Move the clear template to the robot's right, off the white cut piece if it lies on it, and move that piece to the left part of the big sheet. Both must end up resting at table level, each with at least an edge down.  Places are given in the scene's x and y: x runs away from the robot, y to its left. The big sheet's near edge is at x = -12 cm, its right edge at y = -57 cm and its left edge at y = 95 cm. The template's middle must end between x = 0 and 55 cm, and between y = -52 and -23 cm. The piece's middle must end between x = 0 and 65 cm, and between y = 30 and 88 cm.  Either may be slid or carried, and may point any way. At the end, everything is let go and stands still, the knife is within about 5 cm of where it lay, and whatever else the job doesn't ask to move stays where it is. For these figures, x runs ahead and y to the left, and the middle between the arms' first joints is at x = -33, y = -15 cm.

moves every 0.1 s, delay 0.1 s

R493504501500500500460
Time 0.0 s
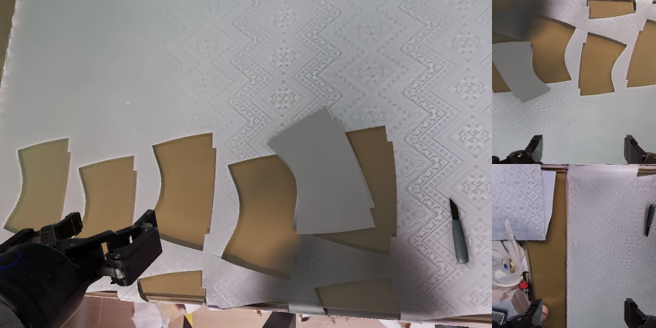C573 R640600256499590545400498500087 L443594259498587549400499497087

R487509503499500501460
R471519507498499501460
R457528510497498502490
R439540514495497504460
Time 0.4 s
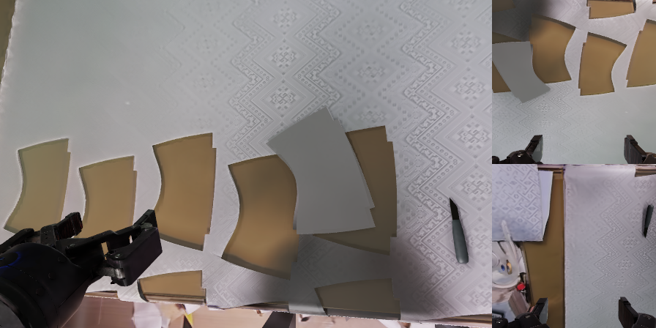C573 R637602257498590544400498500070 L443594259498587549400499497087

R426549516494497505460
R416555518492496506460
R410559519491495507460
R406561519490495508460
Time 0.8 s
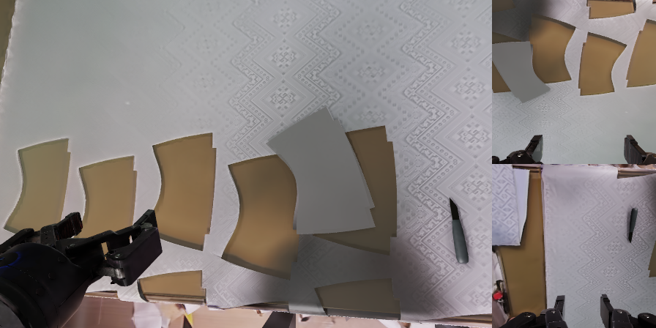C573 R620612260493592539400494497035 L443594259498587549400499497087

R404562519489494509470
R403562519488494509484
R403562519488493509492
R402561519487493509500
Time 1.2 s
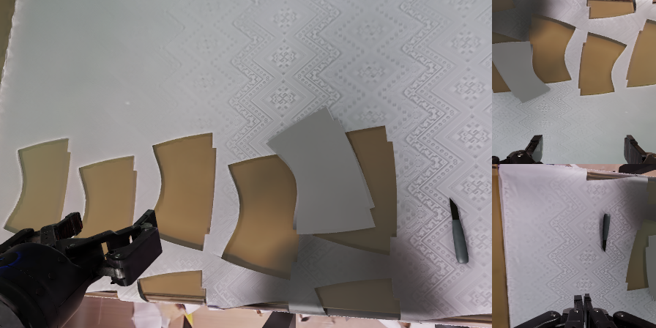C573 R598627265485594530401487493002 L443594259498587549400499497087

R401560519487493510500
R399557520487493510500
R398554521487493510500
R397552521488494510500
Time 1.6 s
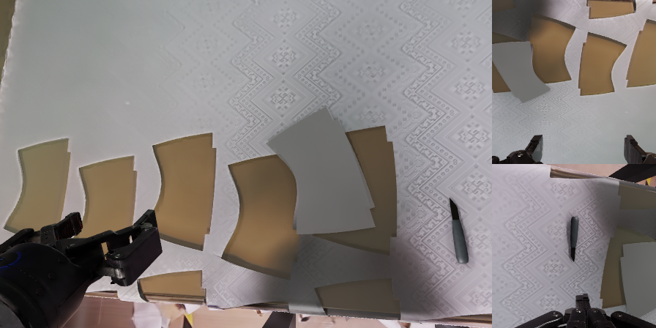C573 R574641269476595518403478490000 L443594259498587549400499497087

R397551521488494510500
R396549521488494509500
R395547521489494509500
R394544522489494508500
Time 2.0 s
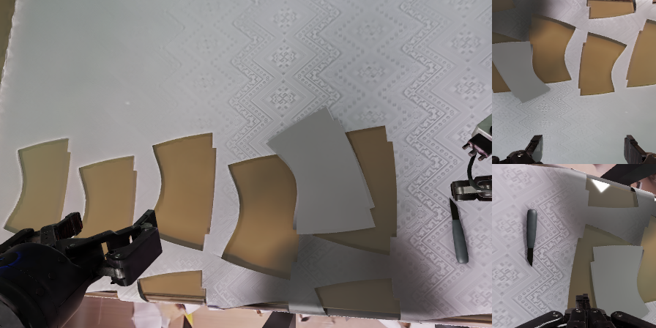C573 R550654274468595507406469487000 L443594259498587549400499497087

R393542522490495507500
R393539523492496506500
R392537523493496506500
R399532521495497504500
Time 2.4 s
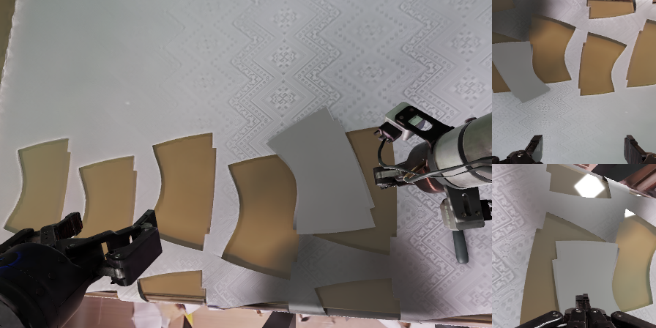C573 R524664279462593497408463486000 L443594259498587549400499497087

R406528520497498503500
R423521516
R439516513
R459510508
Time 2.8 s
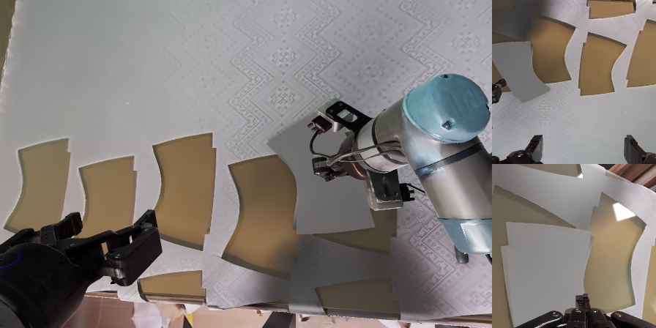C573 R502671283460591494410460486000 L443594259498587549400499497087

R475506505
R486503503
R493502502
R497501501
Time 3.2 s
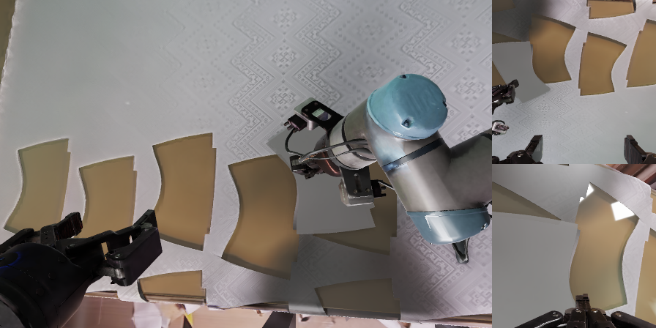C573 R494673284460591493410459486000 L443594259498587549400499497087

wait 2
R502499500
R503499500
R503499500
R502499499
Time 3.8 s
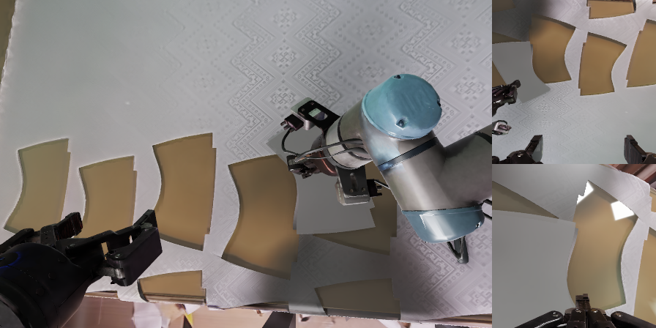C573 R493673285460591493410459486000 L443594259498587549400499497087

R501499499
R500499499
hold
hold
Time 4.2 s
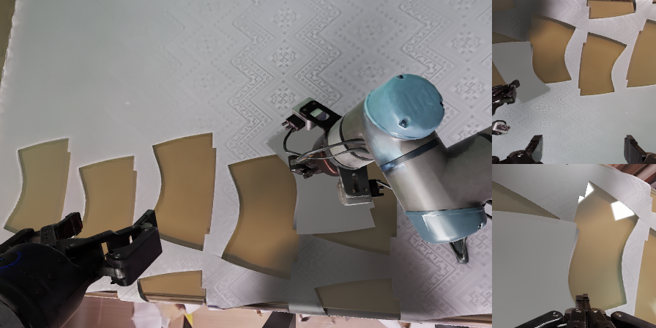C573 R493673284460591494410459486000 L443594259498587549400499497087

hold
R496506498
R493512496
R484528490
R477544485
R473558482
R470568481
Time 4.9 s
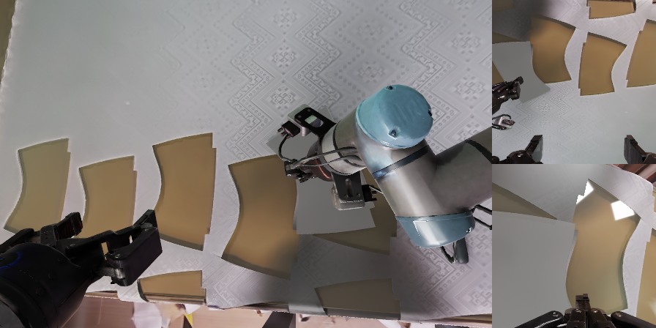C573 R490678282460591494410459485000 L443594259498587549400499497087

R475564484
R481558487
R488543491
R493531494
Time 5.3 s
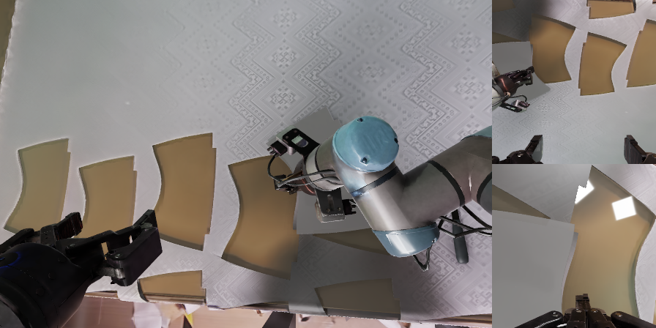C573 R484692278460591494410459485000 L443594259498587549400499497087

R496521497
R498515498
R499511499
R499508499
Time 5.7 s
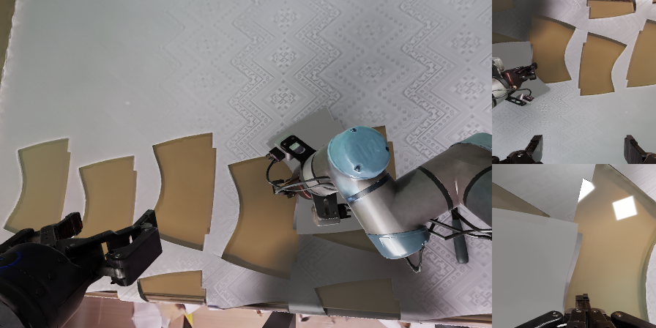C573 R483698277460591494410459485000 L443594259498587549400499497087

R499505499
R500504499
R500503500
R500503500
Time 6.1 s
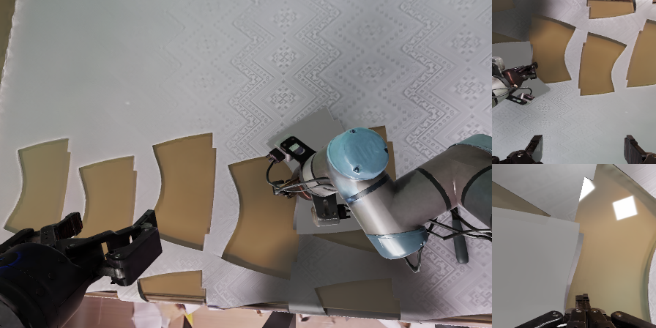C573 R483699277460591494410459486000 L443594259498587549400499497087

hold
hold
hold
hold
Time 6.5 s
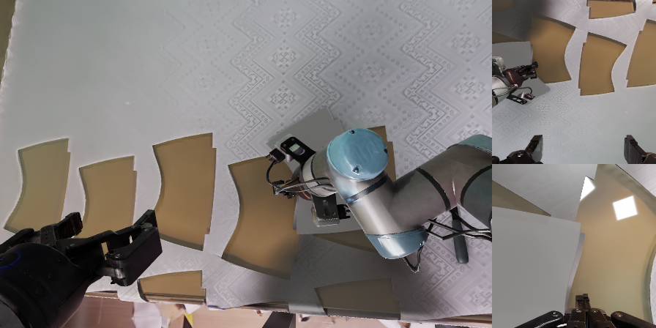C573 R483699277460591494410459486000 L443594259498587549400499497087

hold
R500501500
hold
R500502499
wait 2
R501502499
R501502499
R501502499
R501502499
R501502499
R501502499
R501502499
R501502499
R501502499
R501502499
R501502499
R501500499
R501498499
R501498499
R501498499
R502498499
R503498500
R504498501
R505498502
R507498503
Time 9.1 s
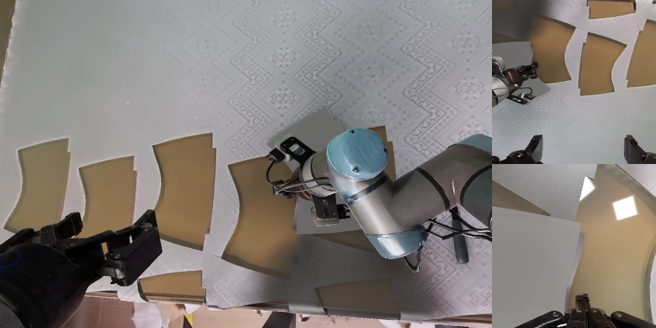C573 R483699277460591493410459486000 L443594259498587549400499497087

R508498504
R510498505
R511498506
R513498507
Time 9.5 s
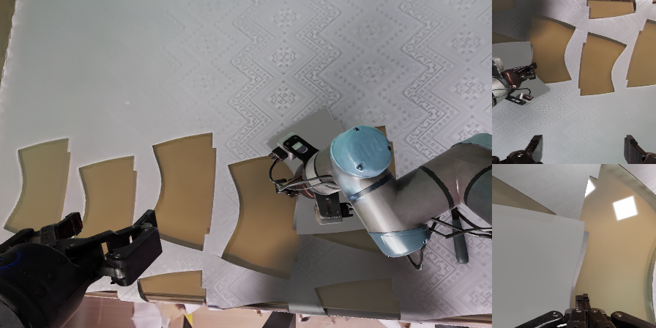C573 R485699278460591493410459486000 L443594259498587549400499497087

R514498508
R514498508
R515498508
R515498508
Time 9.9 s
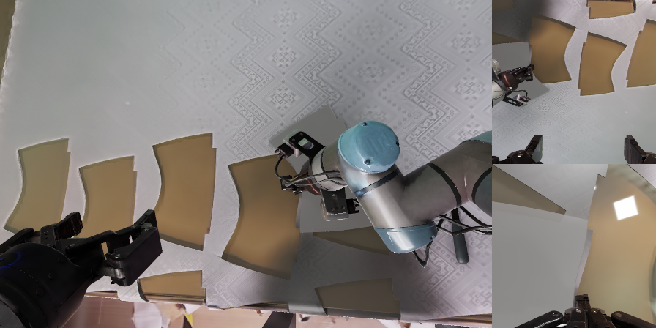C573 R487699280460591493410459486000 L443594259498587549400499497087

R515498508
R515498508
R515498508
R515498509
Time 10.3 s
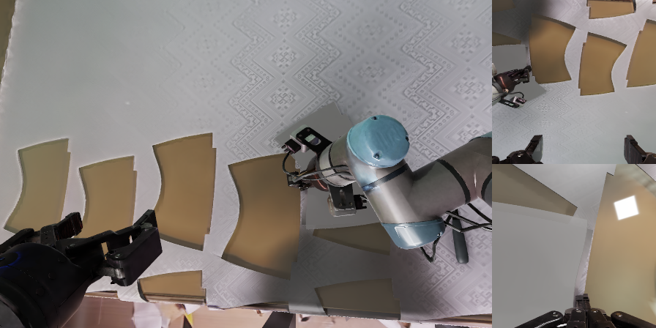C573 R491699282460591493410459486000 L443594259498587549400499497087

R515498509
R515498509
R515498508
R515498508
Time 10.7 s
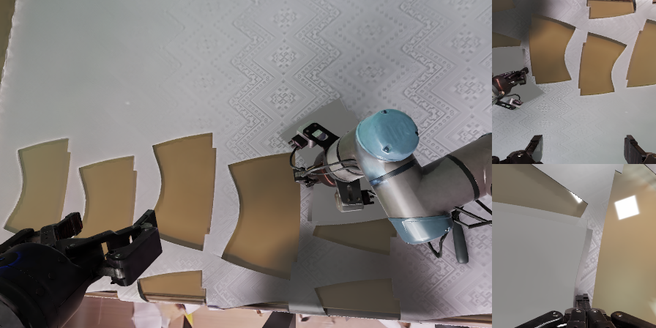C573 R494699284460591493410459486000 L443594259498587549400499497087

R515498508
R515498508
R515498508
R514498508
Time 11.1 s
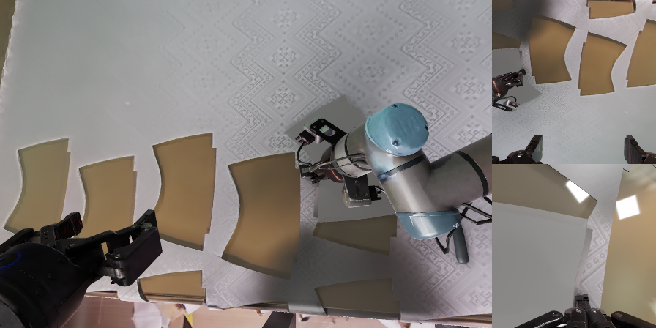C573 R497699286460591493410459486000 L443594259498587549400499497087

R514498508
R511498506
R508498504
R505498502
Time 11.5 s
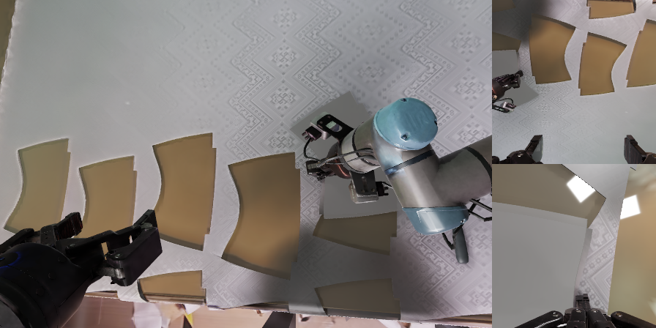C573 R500699288460591493410459486000 L443594259498587549400499497087

R503498501
R502498501
R502498501
R502498501
R501498500
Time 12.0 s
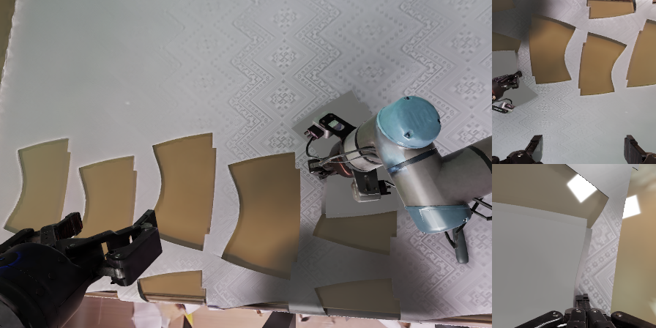C573 R501699288460591493410459486000 L443594259498587549400499497087

hold
hold
hold
hold
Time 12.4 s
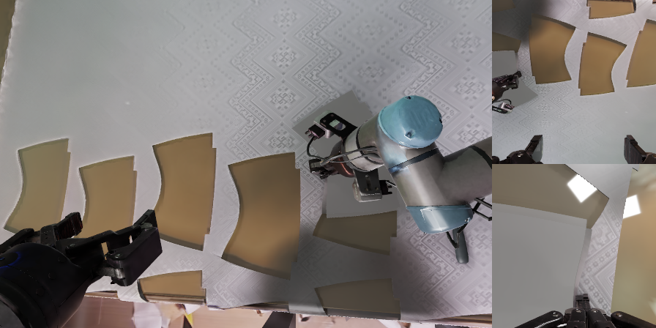C573 R501699288460591493410459486000 L443594259498587549400499497087

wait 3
R499500500
R501500501
R502500502
R505500503
R507500505
R509500506
R511500506
R511500506
R512500506
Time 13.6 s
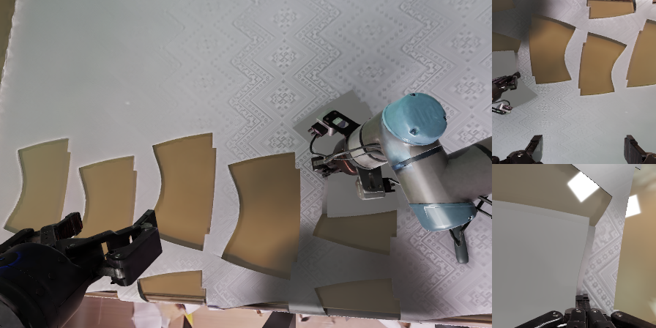C573 R503699290460591494410459486000 L443594259498587549400499497087

R512500506
R512500506
R512500506
R512500506
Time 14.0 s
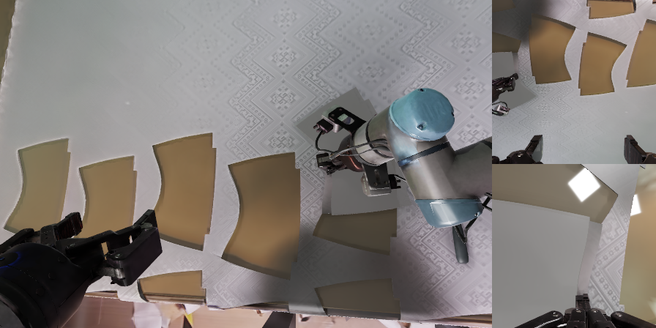C573 R505699291460591494410459486000 L443594259498587549400499497087

R511501505
R510501505
R507501503
R505501502
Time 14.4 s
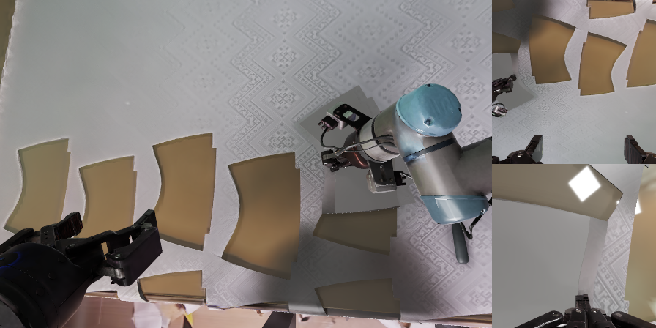C573 R507698292459591494410459485000 L443594259498587549400499497087

R504501501
R503501501
R503501500
R502501500
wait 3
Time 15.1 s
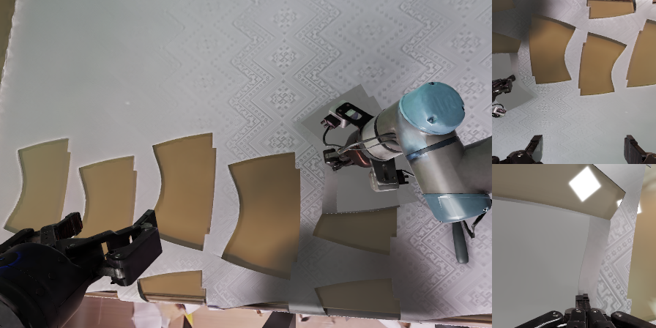C573 R508699293460591494410459486000 L443594259498587549400499497087

R499500499
R498500498
R495500497
R493500495
R492500495
R492500495
R493501497
R495502498
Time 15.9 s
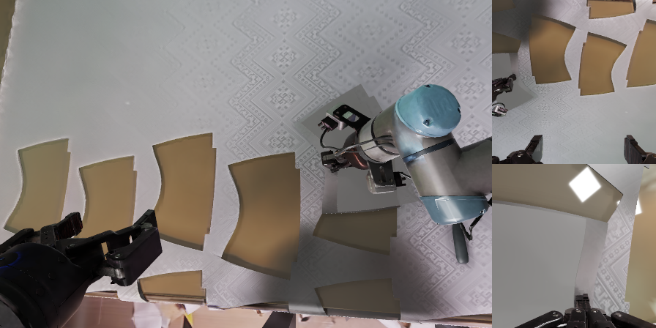C573 R507699292460591493410459486000 L443594259498587549400499497087

R496502499
R498502499
R498502500
R498501500
R499501500
R499501500
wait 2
R501500501
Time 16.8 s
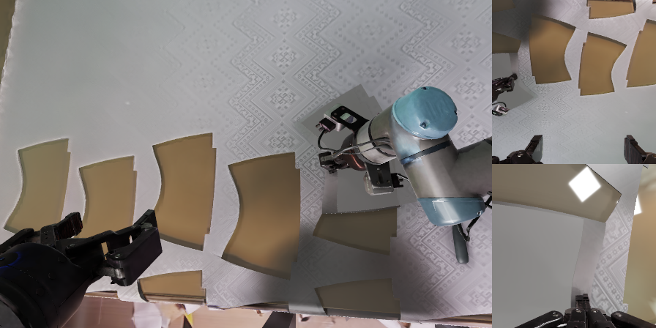C573 R506699291460591494410459486000 L443594259498587549400499497087

R503500502
R507500504
R510500505
R513500507
R515500507
R516500508
R516500508
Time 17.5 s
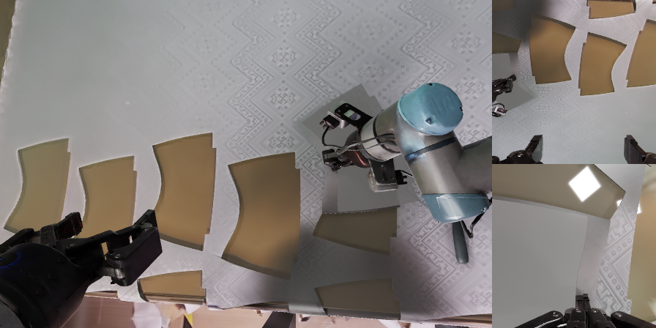C573 R508699293459591494410459486000 L443594259498587549400499497087

R517500508
R517500508
R517500508
R517500508
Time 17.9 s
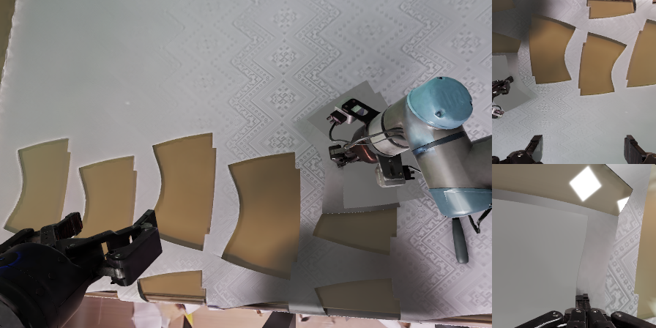C573 R511699295459591494410459485000 L443594259498587549400499497087

R517500508
R517500508
R517500508
R517500508
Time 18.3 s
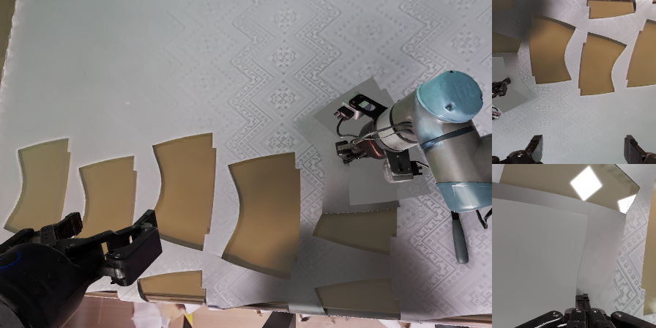C573 R515699297459591494410459485000 L443594259498587549400499497087

R517500508
R517500508
R517500508
R517500508
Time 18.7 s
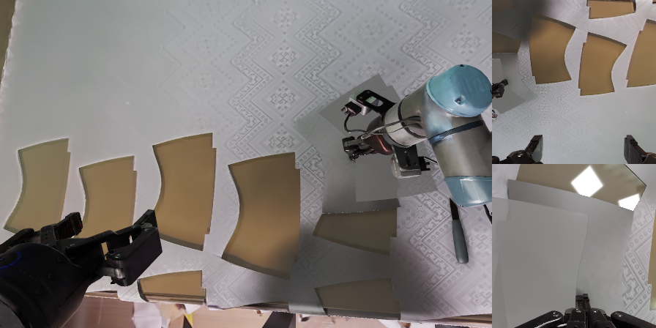C573 R518699299459591494410459486000 L443594259498587549400499497087

R517500508
R517500508
R517500508
R517499508
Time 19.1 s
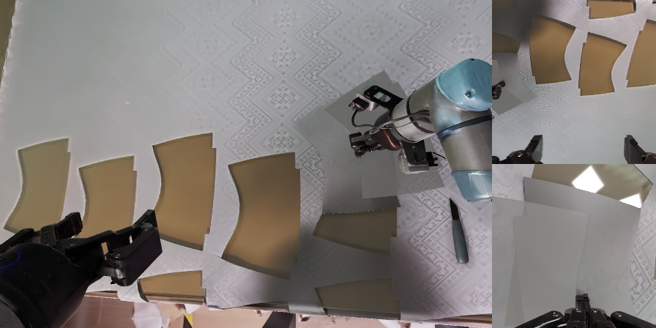C573 R521699301459591494410459486000 L443594259498587549400499497087

R517500508
R517500508
R517500508
R517500508
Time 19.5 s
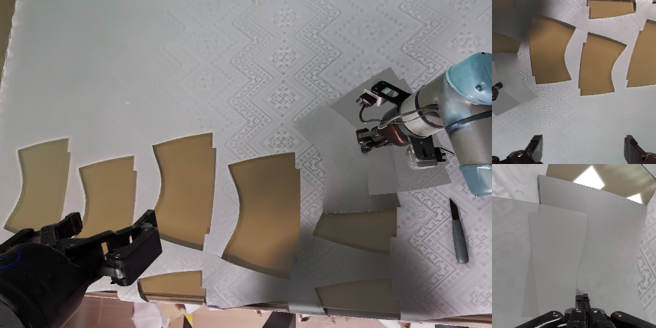C573 R525699303459591494410459486000 L443594259498587549400499497087

R517500508
R517500508
R516500508
R516500508
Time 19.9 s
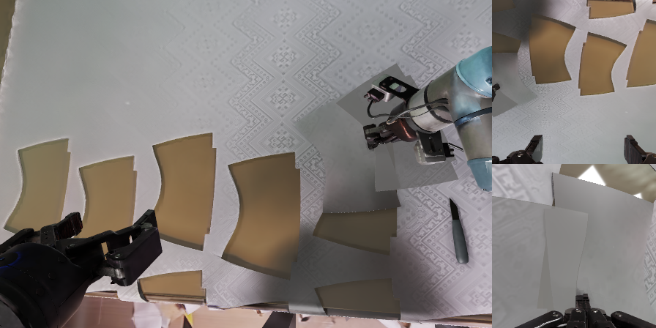C573 R528699305459591494410459486000 L443594259498587549400499497087

R516500508
R516500508
R516501508
R516501508
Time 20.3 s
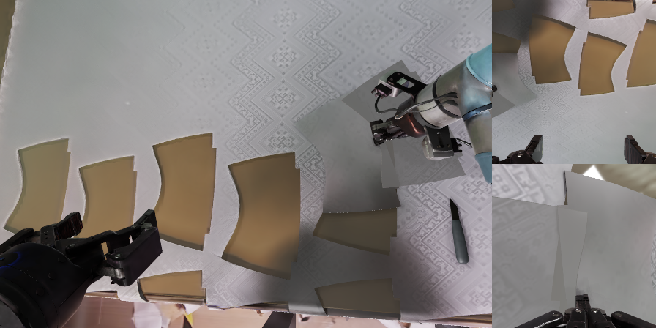C573 R532699307459591494410459486000 L443594259498587549400499497087

R516501508
R516501508
R516501508
R516501508
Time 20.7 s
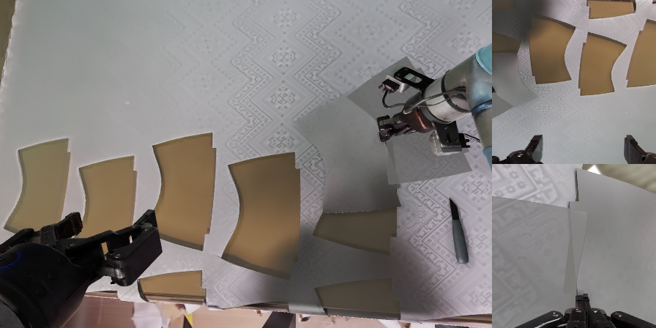C573 R535699309459591494410459485000 L443594259498587549400499497087

R516501508
R516501508
R515501507
R513500506
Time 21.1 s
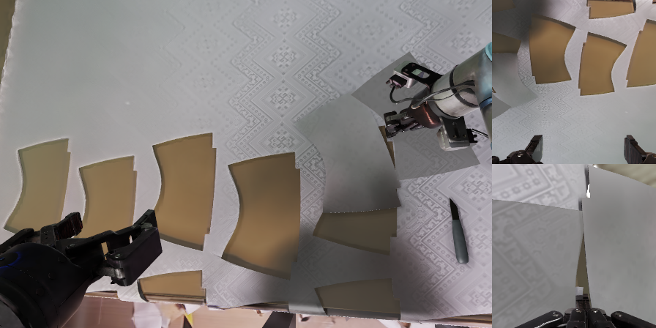C573 R538699311459591494410459486000 L443594259498587549400499497087

R510500504
R507500502
R505500501
R503500501
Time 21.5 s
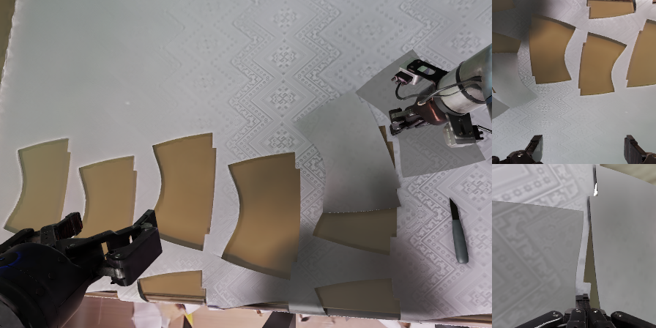C573 R540699313460591494410459486000 L443594259498587549400499497087

R503500500
R502500500
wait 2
R503500501
R505500502
R508500504
R511500506
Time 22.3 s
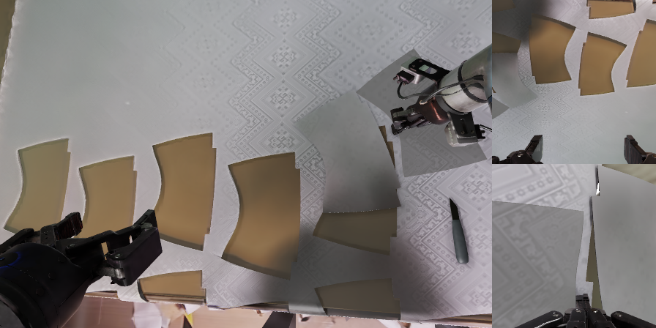C573 R541699313460591494410459486000 L443594259498587549400499497087

R513501507
R514501508
R514501508
R515501508
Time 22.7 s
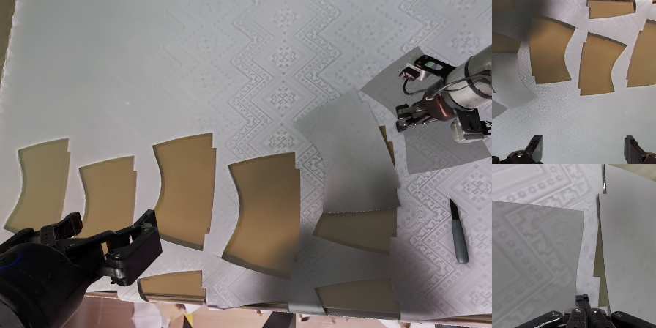C573 R544699315460591494410459486000 L443594259498587549400499497087

R515501507
R515501507
R515501507
R515501508
